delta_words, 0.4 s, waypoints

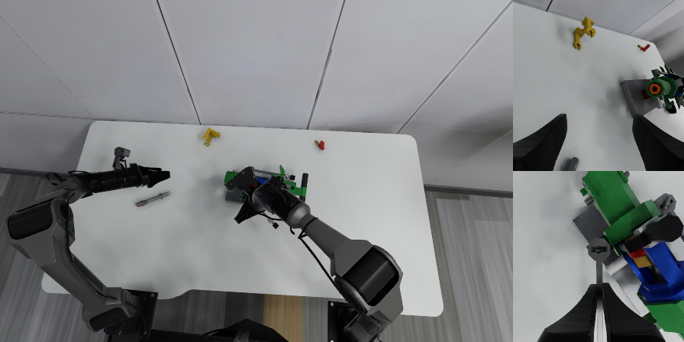R -13 844 247, -18 96 19, 72 0 69, 6. L -305 869 352, 81 48 35, 59 -68 -44, 70. Camera 958, -1 92 38, 100 1 0

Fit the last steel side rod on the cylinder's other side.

R down 7 near 1 cw 2 close 6 L right 0 tipaway 0 open 1
